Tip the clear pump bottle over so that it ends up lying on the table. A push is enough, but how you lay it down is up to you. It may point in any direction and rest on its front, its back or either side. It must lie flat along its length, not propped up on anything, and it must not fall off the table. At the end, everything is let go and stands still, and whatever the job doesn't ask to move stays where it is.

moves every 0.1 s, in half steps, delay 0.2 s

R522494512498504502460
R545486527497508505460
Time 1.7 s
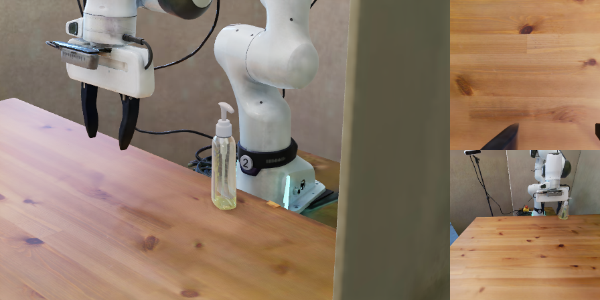C521 R449621588494599489428503569080e532523679

R565480536495512507460
R565480536495512509466
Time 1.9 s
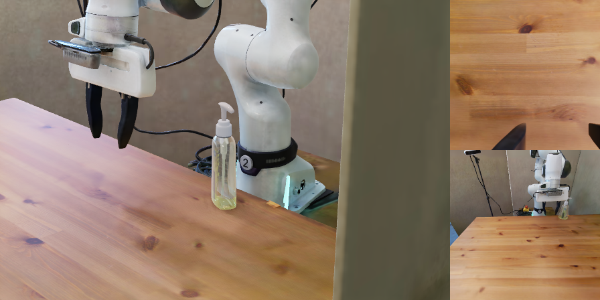C521 R451620590493599489429503571055e534524681

R560484531497512507480
R562484530497512507493
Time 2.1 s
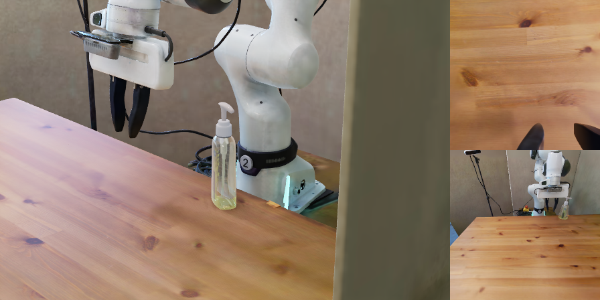C521 R458618594489599488432502574026e542527688

R565482528497512507500
R565484528497512507500
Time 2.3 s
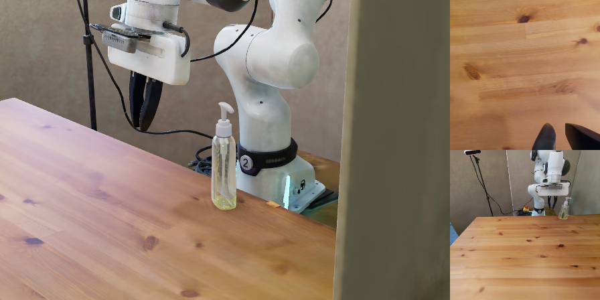C521 R464616597486598487436501576013e550532695

R567486525495512507500
R566486521495512507500
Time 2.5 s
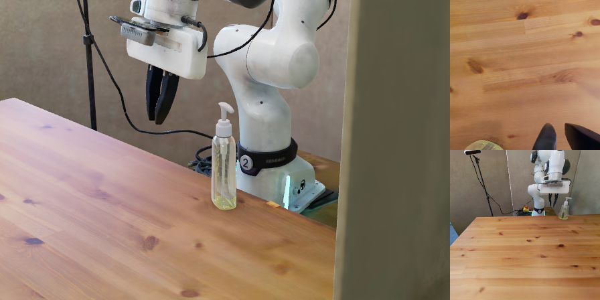C521 R471614600483598487439500579013e556537701

R568486521497512507500
R569490515497512507500
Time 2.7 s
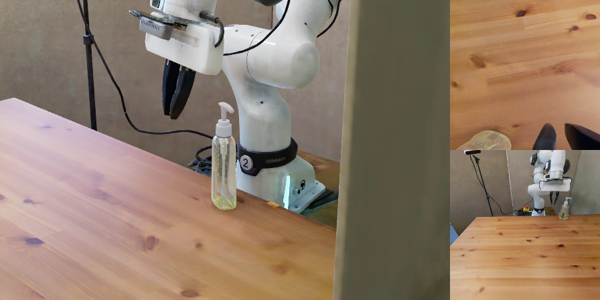C521 R477612602480597486442500582013e561544707

R569492511495512507500
R570496509495512507500
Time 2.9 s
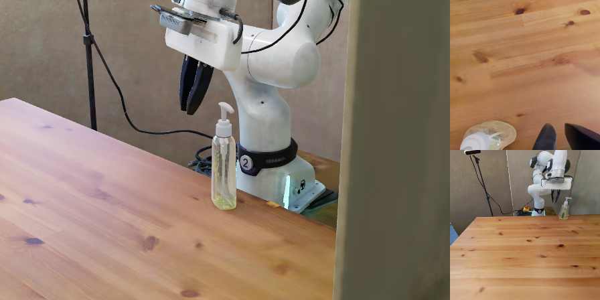C521 R484611604477596486446499584013e565552713

R569504503497512507500
R570510492497512507500
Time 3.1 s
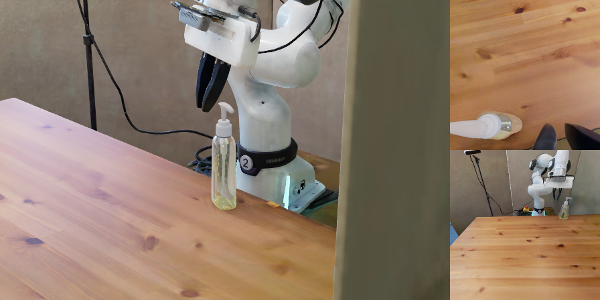C521 R492610605474595485450499587013e568558718

R569514488497512507500
R559524480495512507500
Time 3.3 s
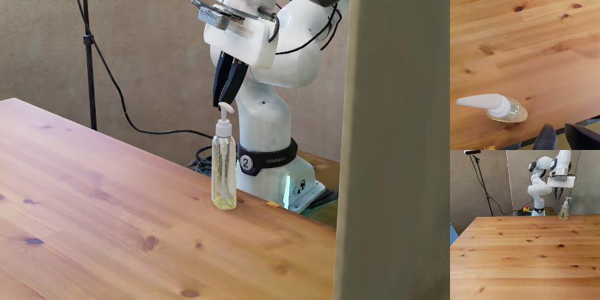C521 R499611605471594486454499589013e568564722

R550530473497512507500
R538534471497510507500
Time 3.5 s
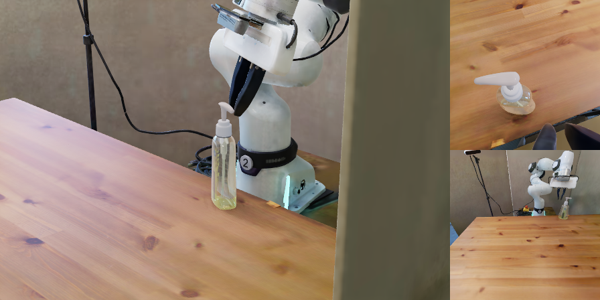C521 R506612603468594486458499591013e569566724

R529524477498506502500e516500485
R519520481496506503500e518502485
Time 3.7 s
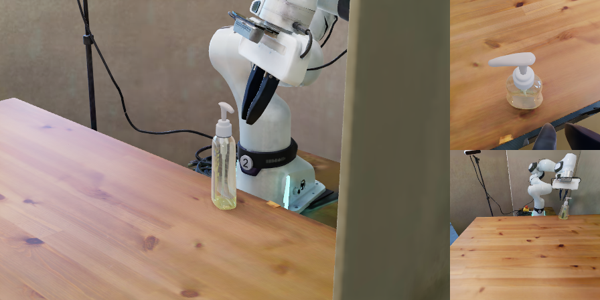C521 R511616601465592486461499592013e569567724

R511518482498506502500
R507518483499504504500
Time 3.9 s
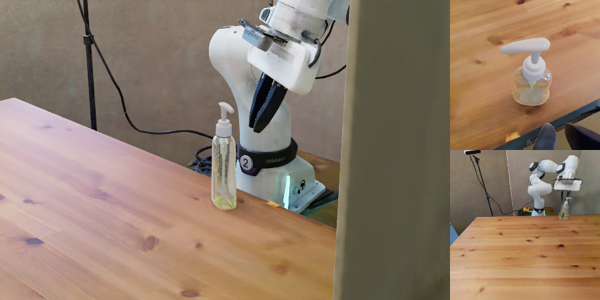C521 R513618599463592486463499593013e570567723

R510516484
R508512488498504502500
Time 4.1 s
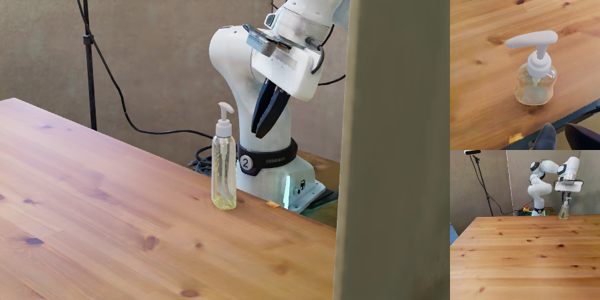C521 R514620597462591487465499594013e571567721

R507512491
R504510489
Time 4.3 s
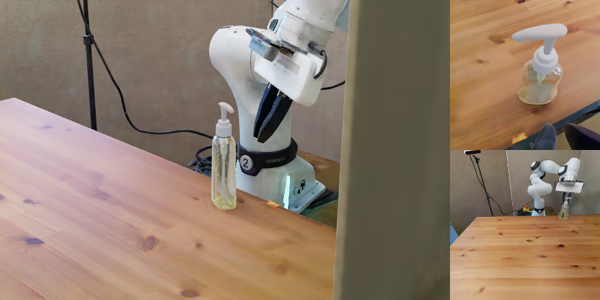C521 R515622596461591487466499594013e572566720

R504510489498502500500
R504510489e516506487
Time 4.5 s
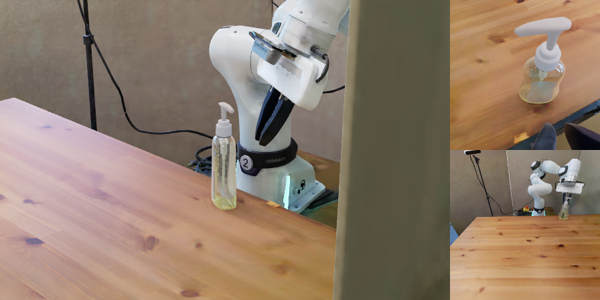C521 R516623595460591487467499594013e572565720

R505506493e515508491
R499500496
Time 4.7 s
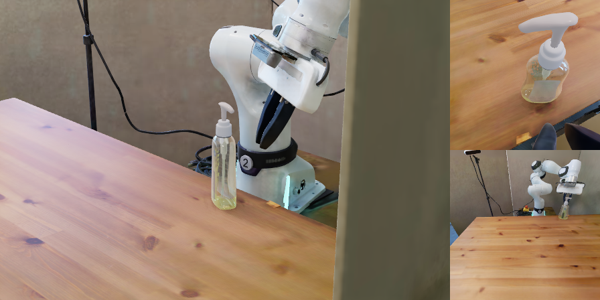C521 R516624594460591487467500595013e572565719

hold
hold
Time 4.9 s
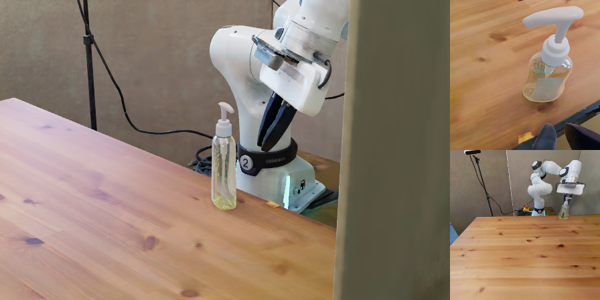C521 R517625594460591487468500595013e574566718

hold
hold
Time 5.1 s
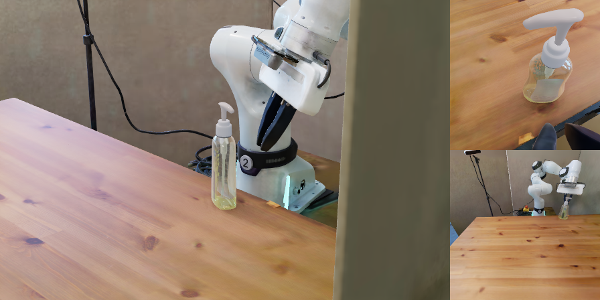C521 R516624594460591486468500595013e574566718

R479498493
R457500485
R438500478
R437500476
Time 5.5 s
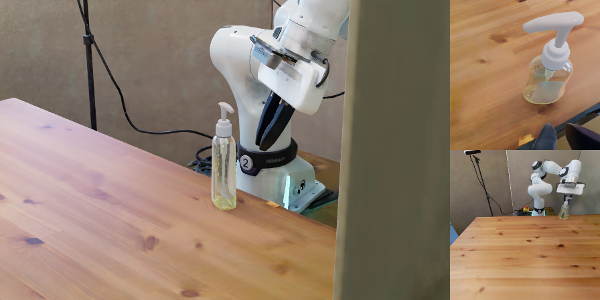C521 R514624593460591486467500595013e574565716

R448498478
R459500483
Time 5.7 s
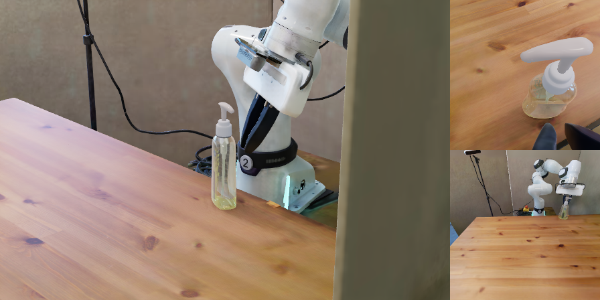C521 R508624591460591486468500595013e576561711

R465500486
R480498491
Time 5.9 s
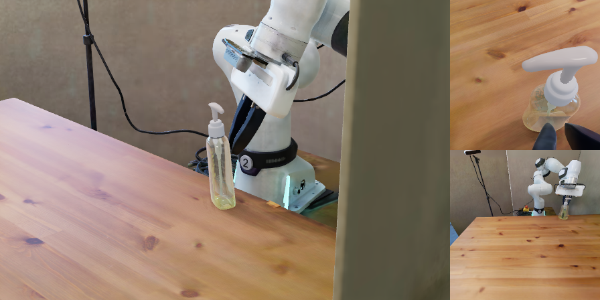C521 R503624589460591486468500595013e577558707

R483498493e509496478
R483498495e509498480
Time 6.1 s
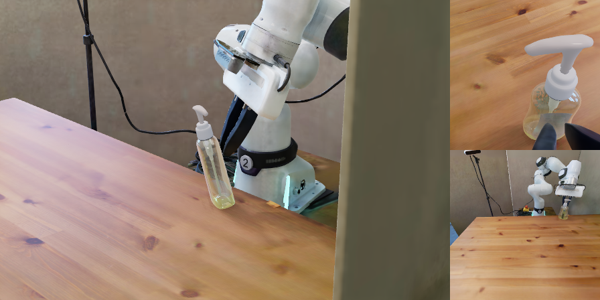C521 R499624588460591486468500595013e577556704

R479500493
R485502492
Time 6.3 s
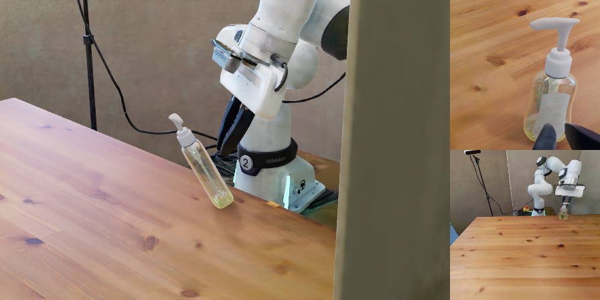C521 R498624587460591486467500595013e577555702

R488502492
R487500492
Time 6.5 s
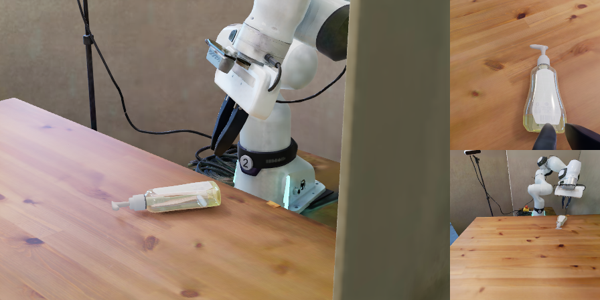C521 R496624587460591487468500595013e578555700

R483500493
R489500494
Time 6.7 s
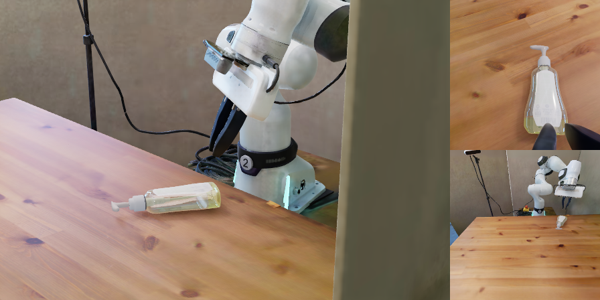C521 R495624586460591486468500595013e578554699

R493500497
hold
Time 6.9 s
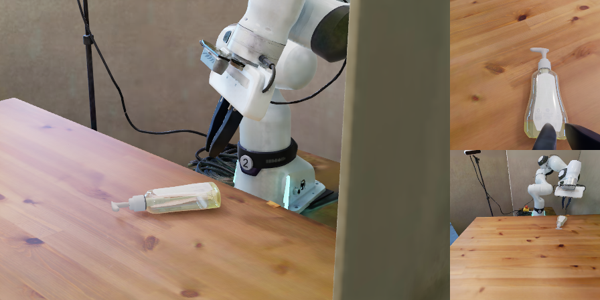C521 R494624586460591486468500595013e578553697

hold
hold
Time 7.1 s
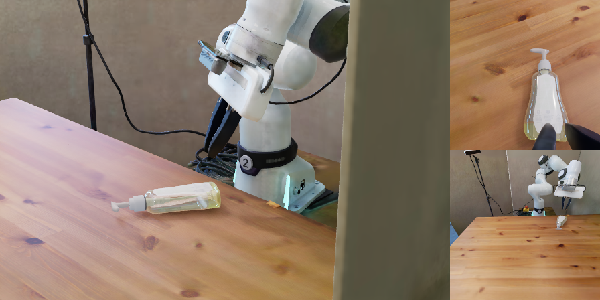C521 R493624585460591486468500595013e578553697

R511484504500502502540
R524470508500502500540
R539444514500500500540
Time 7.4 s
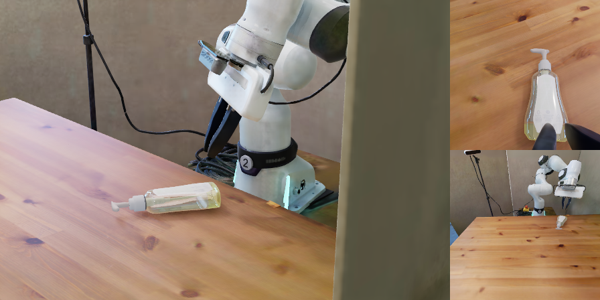C521 R493624585460591486468500595020e578553697

R541430515500500500533
R533432513500502500520
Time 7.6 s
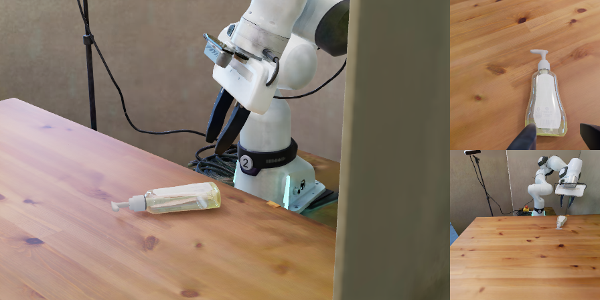C521 R496620586460591486468500595053e579556700

R524440510502502500507
R507470507
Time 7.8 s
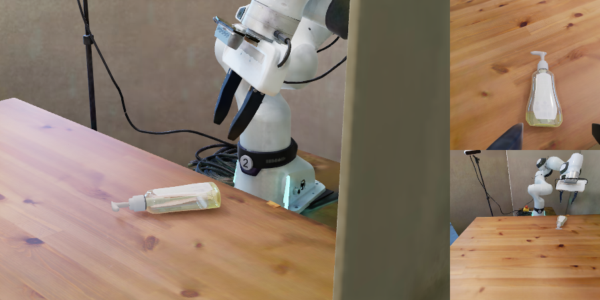C521 R501612587460591486468500595075e579559704

R501490504
R496506501
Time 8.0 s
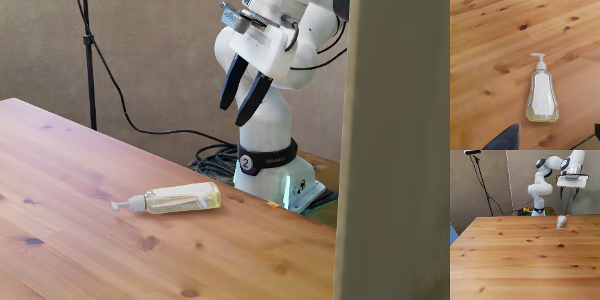C521 R503607588460591486468500595078e579560705

R498502498
hold
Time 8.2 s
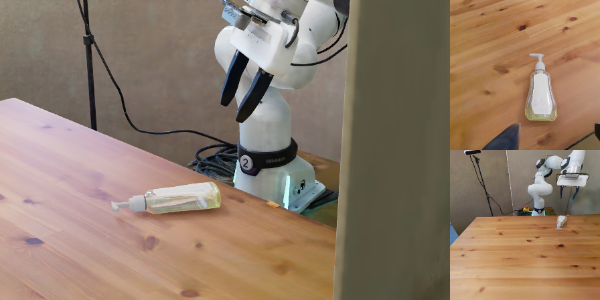C521 R503607589460591487468500595078e579560705

hold
hold
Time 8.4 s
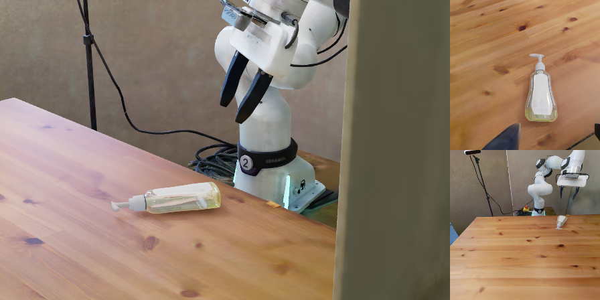C521 R503607588460591487468500595078e579560705

hold
hold
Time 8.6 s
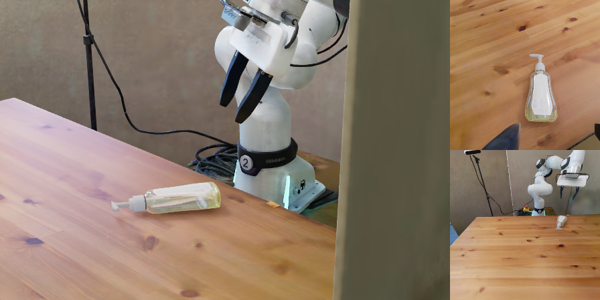C521 R502607588460591487468500595078e580560705

hold
hold
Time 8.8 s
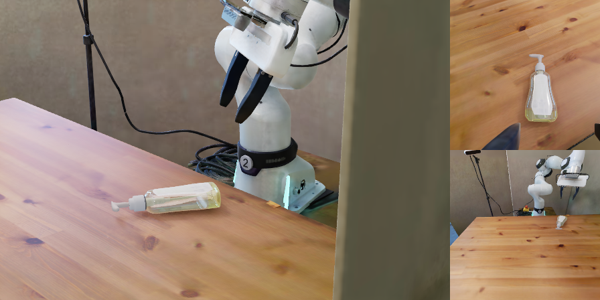C521 R502607588460591487468500595078e580560705

hold
hold
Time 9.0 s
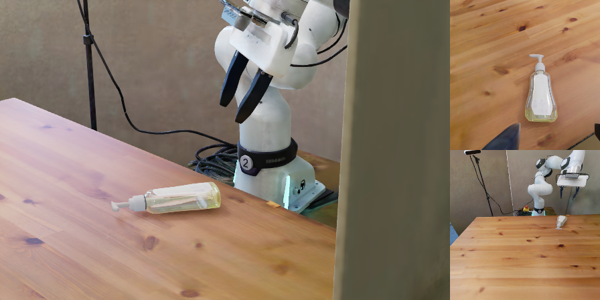C521 R502607588460591487468500595078e580560705

hold
hold
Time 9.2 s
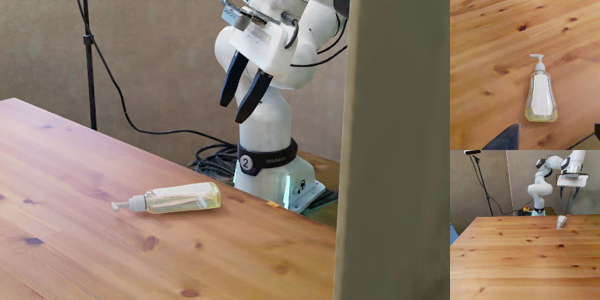C521 R502607588460591487468500595078e580560705

hold
hold
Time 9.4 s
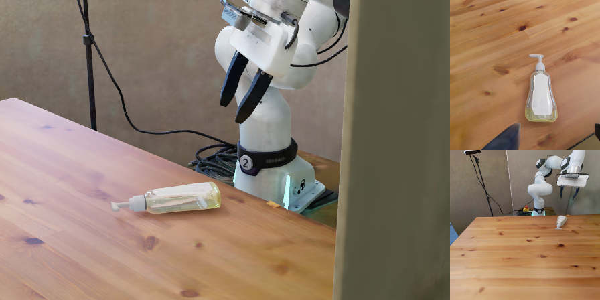C521 R502607588460591487468500595078e580560705

done
